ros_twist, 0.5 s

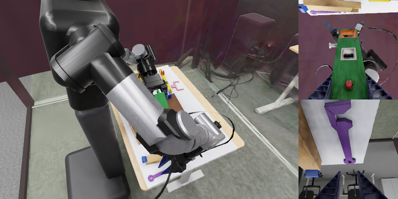R 147 -343 48, -60 3 -80, -5 -100 0, 30. L 246 -112 217, 0 -91 -41, 100 -1 1, 52. Camera -19 -605 821, 26 64 -72, 92 -38 0

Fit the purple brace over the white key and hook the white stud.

right_twist: {linear: {x: -0.002, y: 0.001, z: -0.004}, angular: {x: 0.01, y: 0.01, z: 0.04}}
right_gripper: {position: 0.029}
left_twist: {linear: {x: 0.000, y: 0.000, z: 0.000}, angular: {x: 0.00, y: 0.00, z: 0.00}}
left_gripper: {position: 0.012}
